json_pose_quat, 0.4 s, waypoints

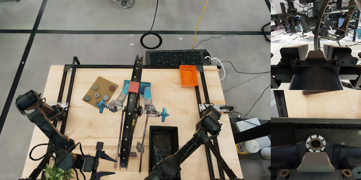R -294 -136 47, 0 0 -100, 100 -4 0, 39. L -289 81 268, -14 -99 -1, 99 -14 10, 38. Camera -290 -5 1033, 42 0 -91, 0 -100 1
{"right": {"position": [-0.294, -0.136, 0.047], "rotation": [0.000, -0.721, -0.693, -0.002], "gripper": 0.039}, "left": {"position": [-0.289, 0.081, 0.268], "rotation": [0.486, 0.559, 0.440, -0.508], "gripper": 0.038}}

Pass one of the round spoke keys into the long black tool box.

{"right": {"position": [-0.295, -0.136, 0.038], "rotation": [0.001, -0.721, -0.693, 0.000], "gripper": 0.052}, "left": {"rotation": [0.486, 0.557, 0.442, -0.508]}}
